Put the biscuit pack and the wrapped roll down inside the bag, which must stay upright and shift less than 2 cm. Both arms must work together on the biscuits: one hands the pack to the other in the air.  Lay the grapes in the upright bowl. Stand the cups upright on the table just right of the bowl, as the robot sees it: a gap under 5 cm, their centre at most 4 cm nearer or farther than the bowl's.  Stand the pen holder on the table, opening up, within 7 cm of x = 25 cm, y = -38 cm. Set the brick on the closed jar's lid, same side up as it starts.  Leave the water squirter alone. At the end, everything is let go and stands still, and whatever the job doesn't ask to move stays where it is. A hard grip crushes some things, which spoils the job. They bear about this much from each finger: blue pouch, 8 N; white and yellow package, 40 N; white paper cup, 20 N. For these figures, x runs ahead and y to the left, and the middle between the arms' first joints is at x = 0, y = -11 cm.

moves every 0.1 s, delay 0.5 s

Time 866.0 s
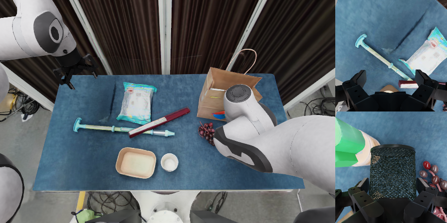C565 R576696312531595494412527461083e558554233 L418655351507598481581505558085e424559248

R495497489502492514490
R493495482504488520490
R495492476507487522490
R496490471509486522490
R495489469511486522490
R495489469512485521490
R495490469513485520490
R494491470513485519490
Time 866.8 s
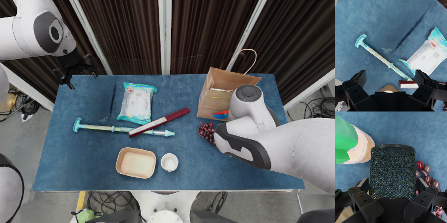C565 R574697310518598494412513455083e558553231 L418655351507598481581505558085e424559248

R492492471514486519490
R491493471514486519490
R489493470514486520490
R489492471514486520490
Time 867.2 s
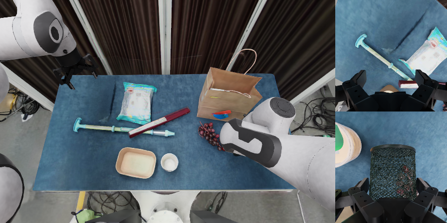C565 R571696303492600502417494444083e559551224 L418655351507598481581505558085e424559248

R489492471515487521490
R489492472516488520490
R489493472516489520490
R490495471517489520490
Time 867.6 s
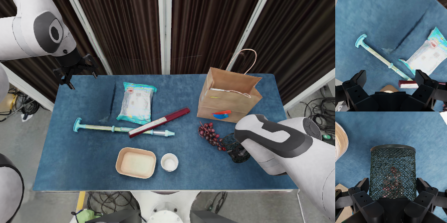C565 R569696296470595511428485432083e560550218 L418655351507598481581505558085e424559248

R491496471517490520490
R493499470517491519490
R494503470517492519490
R494506470517492519490
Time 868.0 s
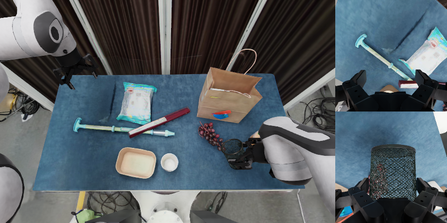C565 R566694289448584517442480421083e563550215 L418655351507598481581505558085e424559248

R495509471516493519490
R497513474516493518490
R499516476516494518490
R501516482511496512490
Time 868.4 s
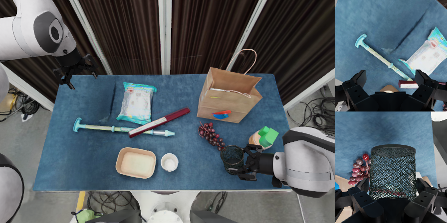C565 R563692282429566524455484412083e567550217 L418655351507598481581505558085e424559248

R503521487507497508490
R503521492504498505490
R501518495503498504490
R501516495503498504490
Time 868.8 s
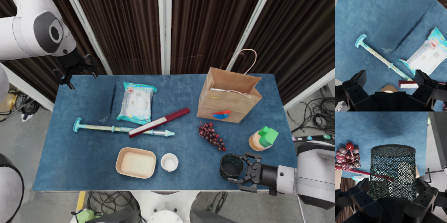C565 R559692274415545529464493407083e571554228 L418655351507598481581505558085e424559248

R501515495502499504490
R501514494502499504490
R501514494502500503490
R501513494502500503490
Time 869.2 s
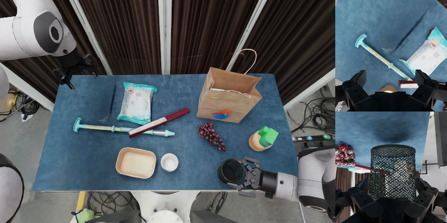C565 R559696271411535530467499405083e576561243 L418655351507598481581505558085e424559248

R501510495
R501506495
R501504496
R501502496
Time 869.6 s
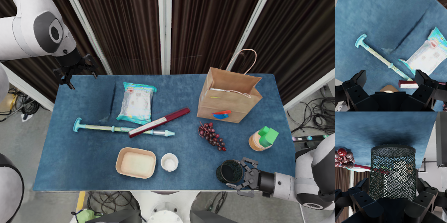C565 R559700271410531530469501405083e579566250 L418655351507598481581505558085e424559248

R501501496
R500501496
R500501495
R500501496
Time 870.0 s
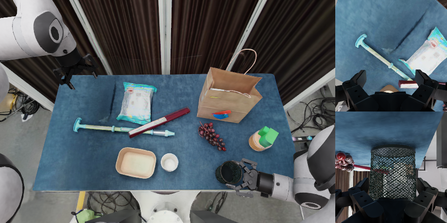C565 R559702271409529530469502405083e581569253 L418655351507598481581505558085e424559248

R499501496
R499501497
R499501497
R499501497
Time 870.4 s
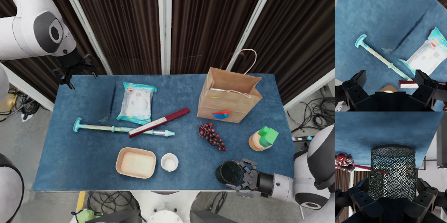C565 R560702271409528531469502405083e581570254 L418655351507598481581505558085e424559248

R499501497
R499501497
R499501497
R499501498
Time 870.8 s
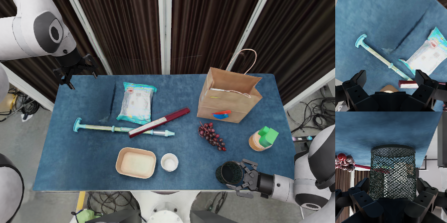C565 R560702271409528531468502405083e582570254 L418655351507598481581505558085e424559248

hold
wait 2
R500501499499500499514
hold
R509498497
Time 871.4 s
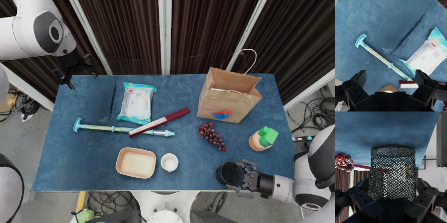C565 R559702270409528530469501405083e582570254 L418655351507598481581505558085e424559248

R517495495
R523493495
R522492499
R521491501
R518490502
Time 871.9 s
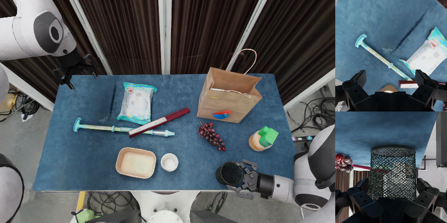C565 R559702270409528530469501405085e582570254 L418655351507598481581505558085e424559248

R517489503
R516488504
R515487504
R515487505
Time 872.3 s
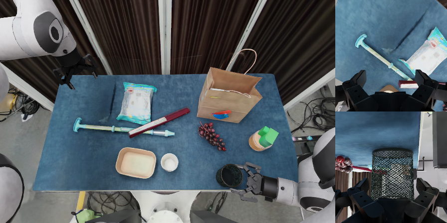C565 R563703266409529529470501405085e583570253 L418655351507598481581505558085e424559248

R515486505
R513486505500501503500
R510487506500501503500
R508488507500502503500
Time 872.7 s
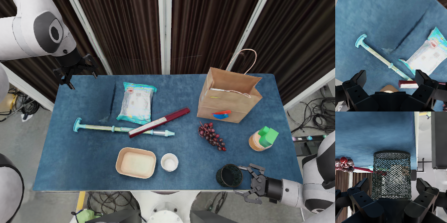C565 R567702265409531529470501405085e585570252 L418655351507598481581505558085e424559248

R506489507500502503500
R506489507500502503500
R506489507
R506491506
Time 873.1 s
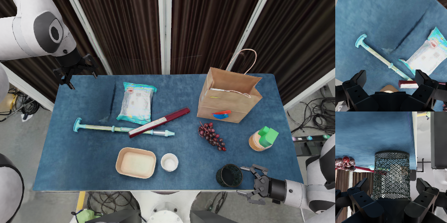C565 R569702264409531529470502405085e585570251 L418655351507598481581505558085e424559248

R504494504
R502496502
R500498501
hold
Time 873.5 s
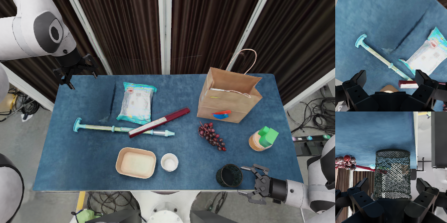C565 R570701265409529529470502405085e586570251 L418655351507598481581505558085e424559248

hold
hold
hold
R499481499495501493489
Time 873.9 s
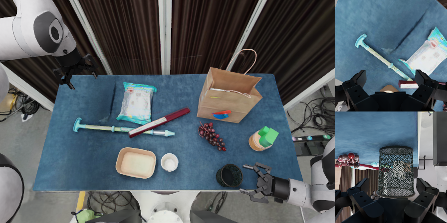C565 R571699266409528530469501405085e586570251 L418655351507598481581505558085e424559248

R499463499490502487489
R497447504487504481492
R492434511487506477500
R482431527490508476500e444456312
R483441533499507481500e456474344
R482436549504507479500
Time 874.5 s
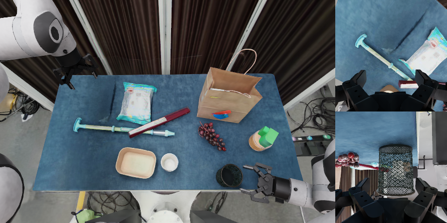C565 R572698265409530529469498405078e584567247 L418655351507598481581505558085e424559248

R482446555503507479500
R477464551498507479500
R476483540496506482500
R475498536493506483500
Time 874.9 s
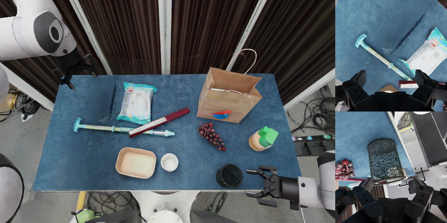C565 R572688262416551519466479408074e573553220 L418655351507598481581505558085e424559248

R476506537491507484500
R479509535492506486500
R478510538492507485500
R480510543492507485500
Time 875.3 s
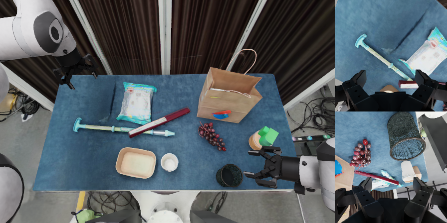C565 R569672278429567524457487411074e563550190 L418655351507598481581505558085e424559248

R482510542492507486500
R482520542492507486500
R484530541491507484500
R486533536491506486500
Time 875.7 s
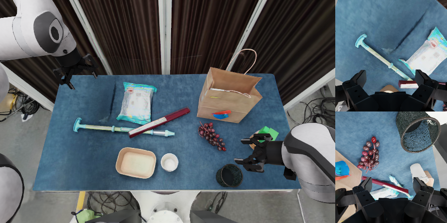C565 R563671288443579522450487414074e559551187 L418655351507598481581505558085e424559248

R488543529491506485500
R491548524491506485500
R493549518492506485500
R493539513494503490500
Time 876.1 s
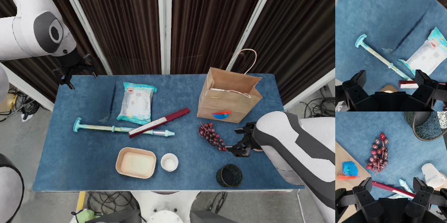C565 R558672299457588520441490420074e557550194 L418655351507598481581505558085e424559248

R494534510496503492500
R496530508497503493500
R496528507497502493500
R495527505497502493500
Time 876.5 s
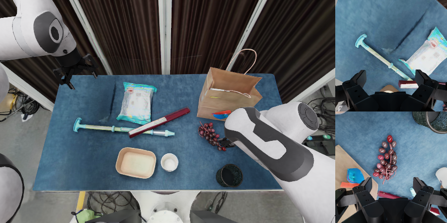C565 R556681306473595516434493425074e556549207 L418655351507598481581505558085e424559248

R494524505498501494500
R494522505498501495500
R494521504498501496500
R494520504498501496500
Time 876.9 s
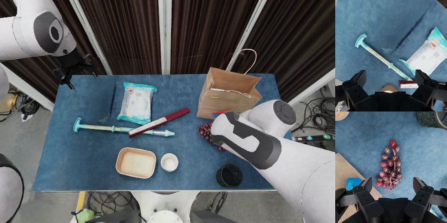C565 R556689308482598512430496429074e556550216 L418655351507598481581505558085e424559248

R494520504499501496500
R493518504499500497500
R492515504
R492513504
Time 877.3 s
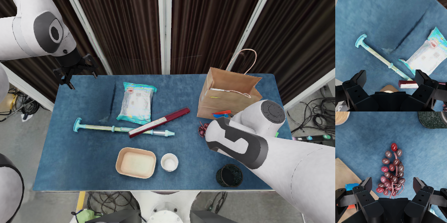C565 R556693308488599510428498431074e555550221 L418655351507598481581505558085e424559248

R492511504
R493510504
R493510503
R493509503
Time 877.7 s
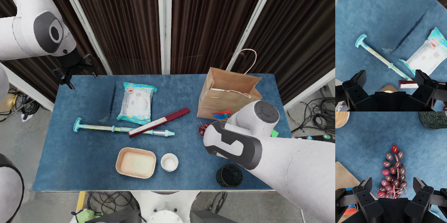C565 R557696308491599509427500432074e556551224 L418655351507598481581505558085e424559248

R495507502
R498504502
hold
hold
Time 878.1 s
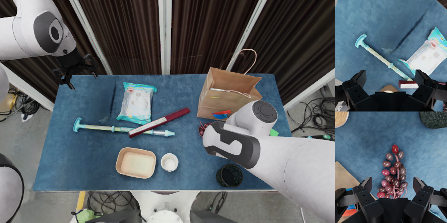C565 R556697308492599509427500432074e556551225 L418655351507598481581505558085e424559248

R501498499
R501498499
R501498499
R501498499
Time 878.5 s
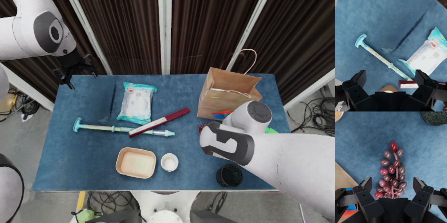C565 R555699309492599508427500431074e555552228 L418655351507598481581505558085e424559248

R501498499
R501498499
R501498499
R501498499
R501510498
R500521498500501500500
R500528498
R499527497
R497528498
R497525499
R496523501
R497521502
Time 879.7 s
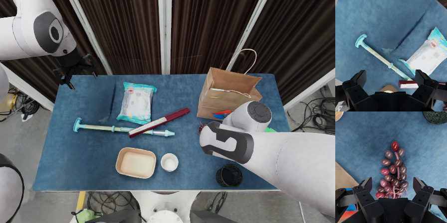C565 R555700310492599509426500432074e555553230 L418655351507598481581505558085e424559248

R497519503
R498518503
R499517503
R499517503
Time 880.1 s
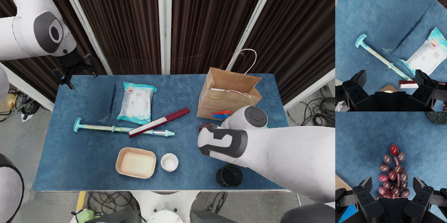C565 R555706308492599509426500433074e555555236 L418655351507598481581505558085e424559248

R500515503
R500512503
R500509503
R499507503
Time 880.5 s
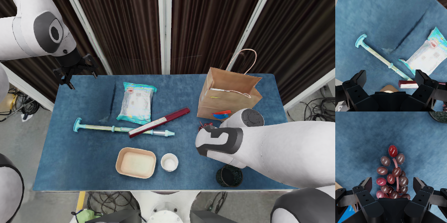C565 R555710308493599509426500433074e555556240 L418655351507598481581505558085e424559248

R499506503
R499506503
R500505502
R500503501
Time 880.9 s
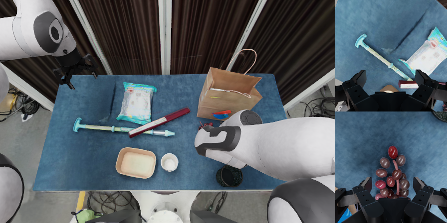C565 R555712308493599509426500433074e556558242 L418655351507598481581505558085e424559248

hold
hold
hold
hold
